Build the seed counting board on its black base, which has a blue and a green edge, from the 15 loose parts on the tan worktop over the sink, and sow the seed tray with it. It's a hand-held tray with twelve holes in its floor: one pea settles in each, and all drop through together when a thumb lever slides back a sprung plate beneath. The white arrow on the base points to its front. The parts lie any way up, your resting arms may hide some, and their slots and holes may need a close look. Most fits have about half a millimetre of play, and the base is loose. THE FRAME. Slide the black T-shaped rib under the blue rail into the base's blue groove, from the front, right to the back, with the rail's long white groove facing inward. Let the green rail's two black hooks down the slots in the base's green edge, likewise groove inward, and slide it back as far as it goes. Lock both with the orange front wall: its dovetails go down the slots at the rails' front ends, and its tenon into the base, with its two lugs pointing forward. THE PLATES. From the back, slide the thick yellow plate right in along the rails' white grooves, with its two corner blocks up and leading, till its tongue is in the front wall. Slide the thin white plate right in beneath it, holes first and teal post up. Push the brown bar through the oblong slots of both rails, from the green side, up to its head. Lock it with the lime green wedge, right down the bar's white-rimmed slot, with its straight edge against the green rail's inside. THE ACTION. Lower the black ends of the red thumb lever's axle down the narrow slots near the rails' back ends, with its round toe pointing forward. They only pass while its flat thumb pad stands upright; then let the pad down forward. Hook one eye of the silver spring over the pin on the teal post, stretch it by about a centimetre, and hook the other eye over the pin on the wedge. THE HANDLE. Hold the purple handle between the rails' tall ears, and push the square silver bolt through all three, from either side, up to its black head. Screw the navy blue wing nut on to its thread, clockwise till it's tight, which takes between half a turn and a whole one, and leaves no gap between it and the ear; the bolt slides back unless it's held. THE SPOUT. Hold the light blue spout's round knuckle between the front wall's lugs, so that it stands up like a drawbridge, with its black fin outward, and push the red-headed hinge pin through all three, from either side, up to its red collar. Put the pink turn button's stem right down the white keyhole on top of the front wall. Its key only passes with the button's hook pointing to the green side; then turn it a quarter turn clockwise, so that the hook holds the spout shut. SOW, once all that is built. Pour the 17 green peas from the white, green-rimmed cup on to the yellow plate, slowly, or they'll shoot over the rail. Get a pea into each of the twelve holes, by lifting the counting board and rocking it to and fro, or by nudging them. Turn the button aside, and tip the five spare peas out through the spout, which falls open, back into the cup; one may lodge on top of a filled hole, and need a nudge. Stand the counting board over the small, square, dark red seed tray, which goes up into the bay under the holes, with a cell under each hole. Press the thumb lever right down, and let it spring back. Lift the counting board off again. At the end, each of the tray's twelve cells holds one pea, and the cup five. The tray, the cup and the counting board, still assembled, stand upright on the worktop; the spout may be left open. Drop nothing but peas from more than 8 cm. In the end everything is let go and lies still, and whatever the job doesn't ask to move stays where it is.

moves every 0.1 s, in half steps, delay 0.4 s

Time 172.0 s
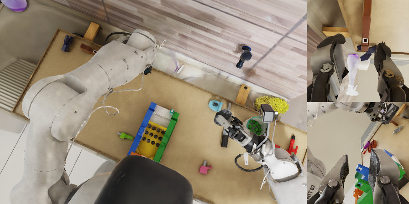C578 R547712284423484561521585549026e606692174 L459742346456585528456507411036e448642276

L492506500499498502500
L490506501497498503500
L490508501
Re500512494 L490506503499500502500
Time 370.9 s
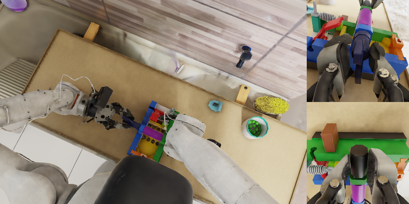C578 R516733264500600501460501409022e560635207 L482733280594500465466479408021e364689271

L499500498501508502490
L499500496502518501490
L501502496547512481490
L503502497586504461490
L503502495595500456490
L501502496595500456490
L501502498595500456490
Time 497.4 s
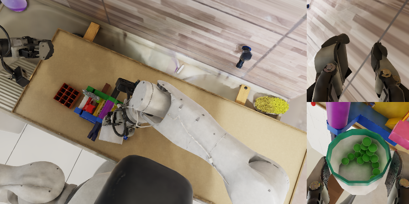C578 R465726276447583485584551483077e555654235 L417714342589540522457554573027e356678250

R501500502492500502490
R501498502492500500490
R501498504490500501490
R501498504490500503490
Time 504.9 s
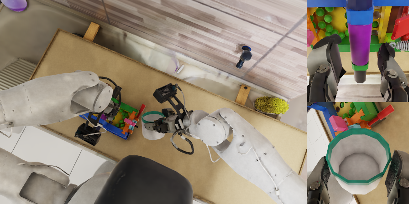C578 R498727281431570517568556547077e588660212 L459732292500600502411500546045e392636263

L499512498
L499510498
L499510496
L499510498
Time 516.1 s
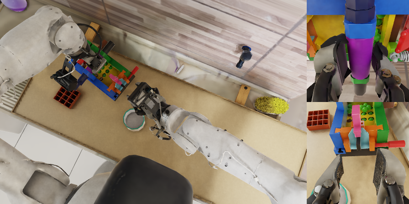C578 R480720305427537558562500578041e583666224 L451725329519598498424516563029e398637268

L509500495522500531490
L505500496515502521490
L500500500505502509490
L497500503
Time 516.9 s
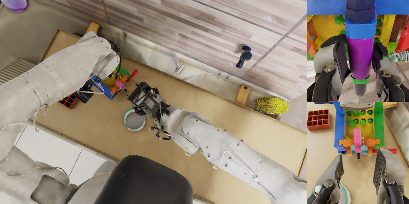C578 R480720305427537558562500578041e583666224 L454725327486597521425475561029e416628261

L495500506491498492490
L495498506481498485490
L494498508476498482490
L497500509476500482490
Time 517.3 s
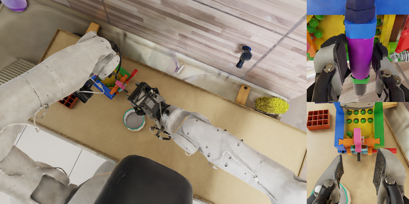C578 R480720305427537558562500578041e583666224 L454725327485597521425475561029e415628262

L498502507486498490490
hold
hold
hold
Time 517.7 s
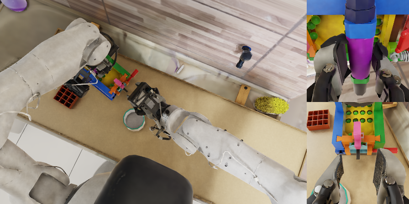C578 R480720305427537558562500578041e583666224 L453725328495600508423491563029e411630265

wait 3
R482500503491500490460 L498500501494500494490
R469500508486500483460 L497500503490500488490
R464490507491500484474 L495500506491500486490
R480494504495500491494 L497500503495500491490
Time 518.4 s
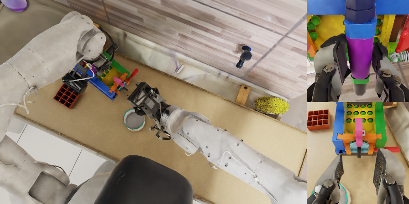C578 R480720305427537558562500578041e583665224 L453725329497600505422495563029e409632268

R484494503496498493500 L499500502494500495490
R484498503493500492500 L501500502494500494490
R482494503496500493500 L501500502496500493490
R486496502496500495500 L500500500496500495490
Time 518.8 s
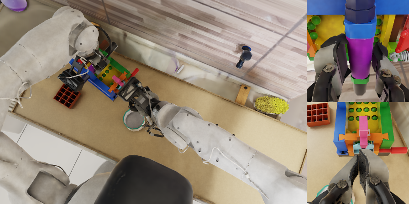C578 R475721306432548555563501578000e577661227 L452725329505600499423504563029e406634269

R489498504496500495500 L498502501496500495490
R489498504498498494500
R490496501498500494500 L500500500497500497490e506498500
R490496501496500495500 L500500500496500495490e508498500
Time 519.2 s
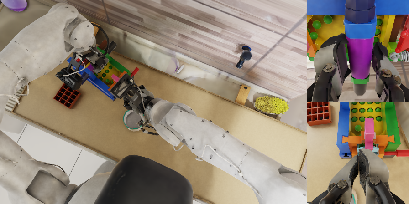C578 R472720307434554553563501577000e573659229 L452725329508600496423509563029e405636271

R492496500
R496498501
hold
hold
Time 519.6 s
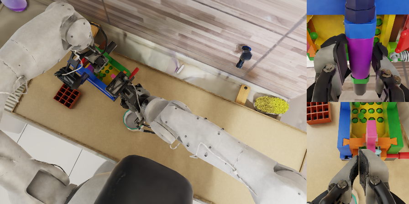C578 R470720307436557552563501577000e570658230 L452725329511599494423513563029e404636271

hold
hold
hold
hold
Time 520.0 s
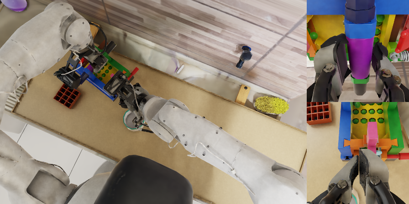C578 R470720307437558551563501577000e569657230 L452725330512599493423513562029e404636271

hold
R491510513
R484520528
R488518521
R505508509
R514500506
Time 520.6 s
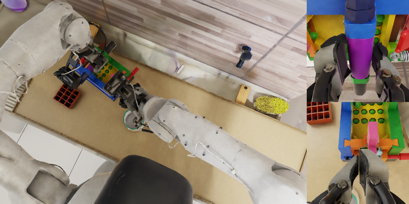C578 R469720308437558551563501578000e569658231 L452725330512599493423514562029e405636271

R520500511
R519500513
R515502516
R514502517
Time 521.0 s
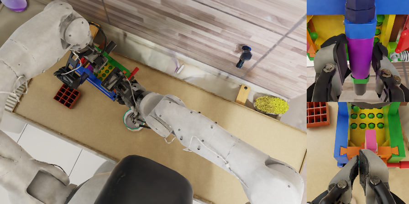C578 R468722311436558551563501578000e566659233 L452725330512599493423514562029e405636271

R510502512
R507504510
R505504511
R505504511
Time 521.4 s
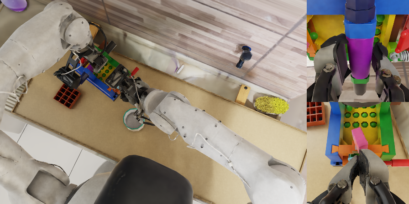C578 R470722313436558551563501578000e567660233 L452725330512599493423514562029e405636271

R502504512
R502506512
R502506512
R502504506
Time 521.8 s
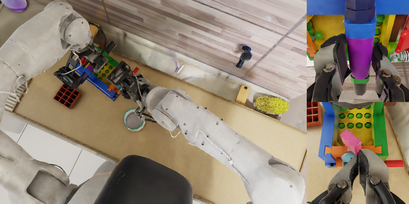C578 R472722315436558551563501578000e567660234 L452725330512599493423514562029e405636271

hold
hold
hold
hold
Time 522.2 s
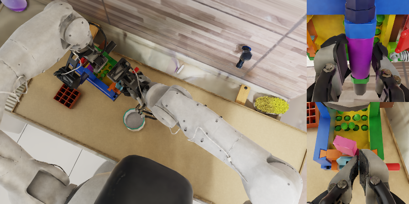C578 R472722318436558551563501578000e566661235 L452725330512599493423514562029e405636271

hold
hold
hold
hold
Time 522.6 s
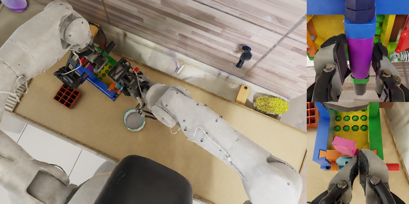C578 R472722318437558551563501578000e566661235 L452725330512599493423514562029e405636271

R512490492
R522480483
R528470481
R527470479
R536474466 L505484490498508501490
R544480453 L511468480498514501490
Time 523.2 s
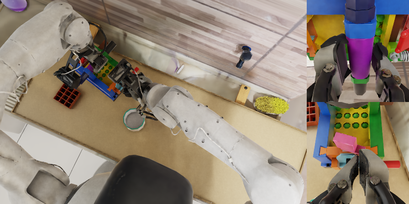C578 R473722316437559551563501578000e568660233 L452725330512599493423514562029e405636271

R547486450 L516460478502514499490
R549492449 L519474473502516499490e510482478
R548498445 L520488464500520500490e514482479
R546500446 L517496466498518501490
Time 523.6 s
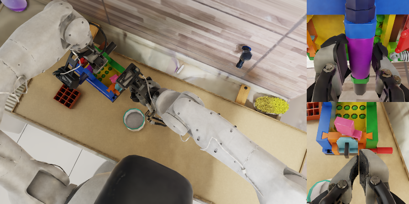C578 R480717310437558551563501578000e574658226 L452723328512599492425514565029e405635270

R546502446 L520506464500516500490
R546502446 L525516459500516500490
R543504449 L523520459498514501490
R526500469e528518462 L513514473498508501490
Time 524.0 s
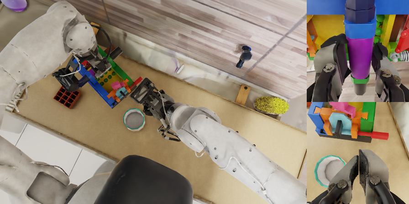C578 R490717300437558551563501578000e584657215 L456718323511599491434514574029e406632266

R521500475e524518470 L505506488e510494493
R521500475 Le510494493
R520502475
R517500480
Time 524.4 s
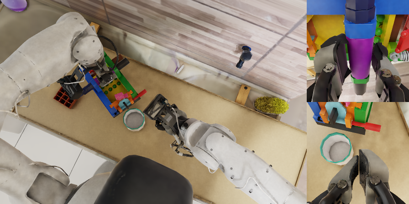C578 R498718290437559551563501578000e591659204 L460721316511599490441515580029e407631265

R514500483
R511500488
R509500489
R508498491
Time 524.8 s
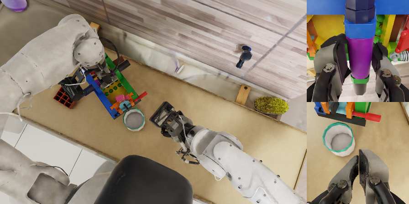C578 R502719285437558551563501578000e595662198 L461721315510599490442515580029e408630264

R506498492
R506500492
R508500491
R506498494
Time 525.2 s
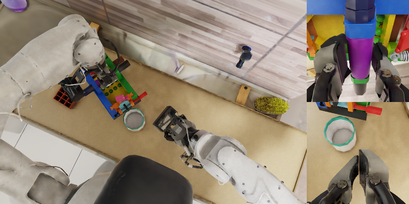C578 R504719282437558551563501578000e597663195 L461721315510599489442515580029e408630264

R504498499 Le509496495
Le509496495
hold
hold
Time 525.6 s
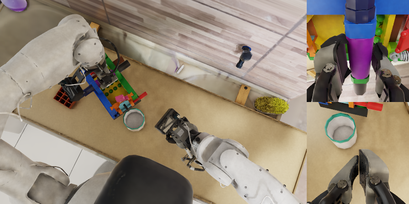C578 R506719280437558551563501578000e598664193 L461721315510599489442515580029e408630264

hold
hold
L503484497513500509490
L508470491527500519490
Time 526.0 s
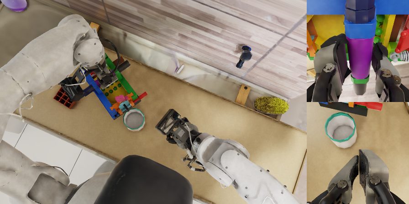C578 R506719280437558551563501578000e598664192 L461721315510599489442515580029e410629262

L512464486532502522490
L514468483530502522490
L510474484527502519490
L510476486524502516490
L507480489519500515490
L508484491519500513490
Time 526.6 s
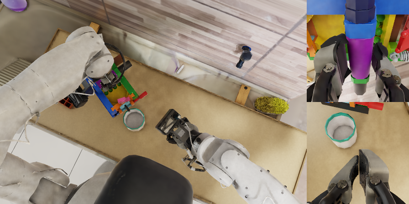C578 R506719280437558551563501578000e598664192 L462716313498600506441494580029e414625254

L506486492516500512490
L506486492514502510490
L505488494513500509490
L503490495511500509490
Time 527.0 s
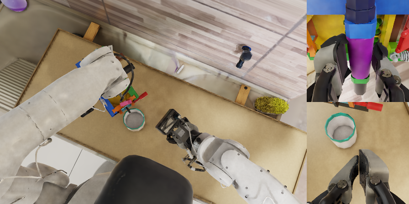C578 R506719280437558551563501578000e598664192 L464712310487597522443475578029e421622244

L501494498508500506490
hold
L497500503
L499500504
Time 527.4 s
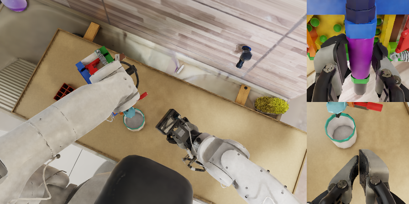C578 R506719280437558551563501578000e598664192 L466710308481593530445464576029e425621238

L497498505
L499498502
L495506510489500493490
L490514516481500487490
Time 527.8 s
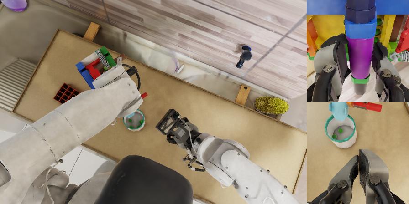C578 R506719280437558551563501578000e598664192 L466709307479592532446462575029e426621237

L488516514484498488490
L492514509486500490490
L496510507487500491490
L496508507489500493490
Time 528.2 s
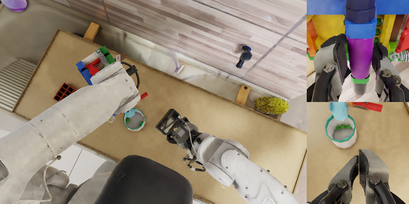C578 R506719280437558551563501578000e598664192 L465710309482594529445466577029e424621239

L495510506492500494490
L495510504492500494490
L497508505489500493490
L497508505489500493490
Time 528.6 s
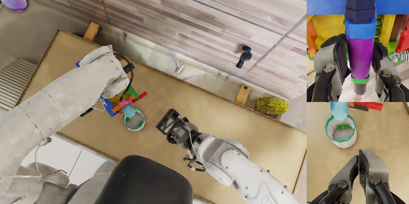C578 R506719280437558551563501578000e598664192 L464712311489597520443478579029e420622245

L499506502494500495490
hold
hold
hold
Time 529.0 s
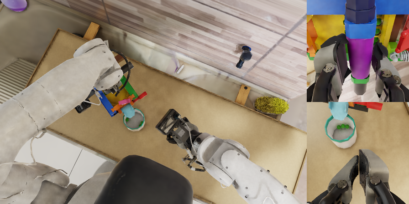C578 R506719280437558551563501578000e598664192 L463714312493599514442485580029e417623249

R484500501495492491540 L501488498
R469502501490484482540 L501476498
R463500501492482480530 L472476498499492498490
R465502502492484480510 L445484498499484496490
R473500502493488485500 L444492496497486497490
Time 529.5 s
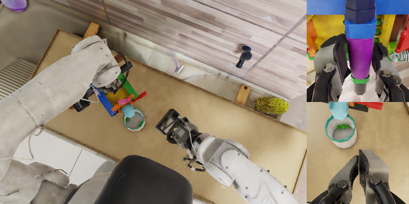C578 R506719280437559550562501578005e597664193 L462714312494599512442487580029e416623249

R475500501494488487500 L446504496497486497490
R473502502491488486500 L438514494496484495490
R473500502491488486500 L439516494494486495490
R473500502493488485500 L442518495496486495490
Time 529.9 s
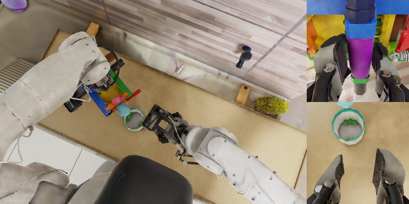C578 R499720280441571539553499585039e590656202 L456711312495599511437488577029e411623247

R471502501493486483500 L438522494496484495490e475504480
R473500500493488485500 L441520493495484497490e480504483
R484498501496494493500 L443522492497484497490
R494500500 L444526494496486495490
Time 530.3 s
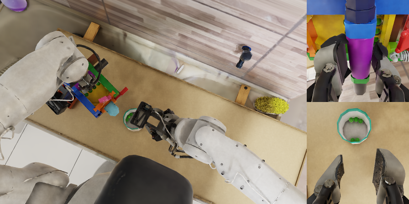C578 R495720281445578529546499589039e583652209 L444713311497600508429492570029e404624244

L448524493497486497490
L472514496498492499490
L480514496498494499490
L478518496497494497490
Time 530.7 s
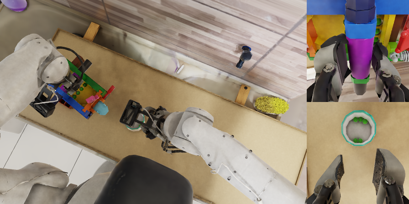C578 R491720281450583523540499592039e577649214 L431718310499600505422496562029e399626242

L478518496498494499490
L484514496
L487512498499498498490
L491510497
